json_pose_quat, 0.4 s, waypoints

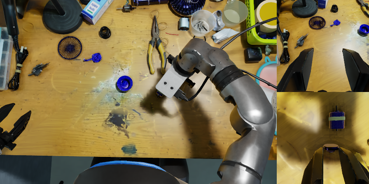R 274 -98 33, -23 16 -96, 60 80 0, 20. L 169 270 180, 76 -33 -56, -38 -93 4, 40. Camera 137 -1 714, 15 0 -99, 3 -100 0
{"right": {"position": [0.274, -0.098, 0.033], "rotation": [0.136, -0.310, -0.940, -0.043], "gripper": 0.020}, "left": {"position": [0.169, 0.270, 0.180], "rotation": [0.107, 0.870, -0.161, 0.454], "gripper": 0.040}}

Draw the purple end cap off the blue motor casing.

{"right": {"position": [0.260, -0.136, 0.042], "rotation": [-0.018, -0.359, -0.933, 0.016], "gripper": 0.015}, "left": {"position": [0.204, 0.197, 0.185], "rotation": [0.166, 0.834, -0.298, 0.434], "gripper": 0.035}}
